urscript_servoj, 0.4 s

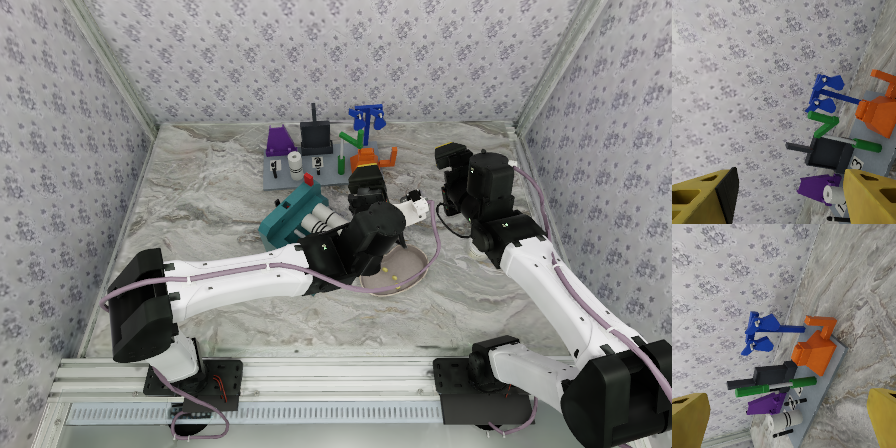R joints 14 65 47 -8 5 78, 371 -230 244, 89 12 -44, -39 -30 -87, 80. L joints -70 98 75 6 -57 56, 302 -74 302, 97 -18 -16, -21 -31 -93, 53. Camera -112 -3 855, 50 1 -86, 0 -100 -1
servoj([0.2399, 1.1346, 0.8235, -0.1426, 0.0819, 1.3667]) # right
rq_move(36) # right
servoj([-1.2187, 1.7024, 1.3016, 0.1048, -0.9873, 0.9729]) # left
rq_move(110) # left

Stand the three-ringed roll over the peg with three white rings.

rq_move(35) # right
servoj([-1.3553, 1.7135, 1.1334, 0.5259, -1.2754, 1.1682]) # left
rq_move(108) # left
